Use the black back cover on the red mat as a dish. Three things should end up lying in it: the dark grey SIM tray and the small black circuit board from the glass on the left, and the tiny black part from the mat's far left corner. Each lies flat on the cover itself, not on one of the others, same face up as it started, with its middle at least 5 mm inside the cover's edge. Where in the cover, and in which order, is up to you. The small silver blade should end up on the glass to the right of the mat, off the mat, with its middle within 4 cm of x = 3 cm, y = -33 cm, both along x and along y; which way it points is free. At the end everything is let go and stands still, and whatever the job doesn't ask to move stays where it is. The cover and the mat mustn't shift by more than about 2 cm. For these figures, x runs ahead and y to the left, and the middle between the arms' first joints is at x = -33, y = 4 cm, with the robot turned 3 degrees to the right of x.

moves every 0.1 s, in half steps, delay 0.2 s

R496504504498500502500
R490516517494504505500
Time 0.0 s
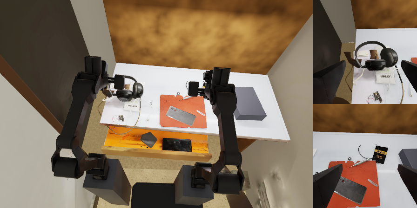C556 R555660385508564577600494495086 L445663394508563578600500490086

R477534536487506511500
R465552550481510516500
R449566559477512516500
R440584564473516515500
R430598563471520515500
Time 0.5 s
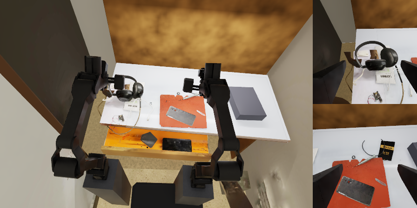C556 R549668394506572570599502490086 L444663394508563578600500490086

R421610558471522511500
R414618548473522507500
R413620538474520504500
R418616526478520500500
R425606513482518498500
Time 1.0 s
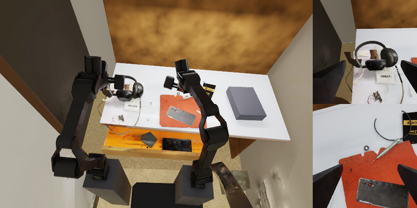C556 R530695409509587549596505472086 L444663394508563578600500490086

R438592506487514495500
R454570502492510497500
R474542500494508499500
R490514501
hold
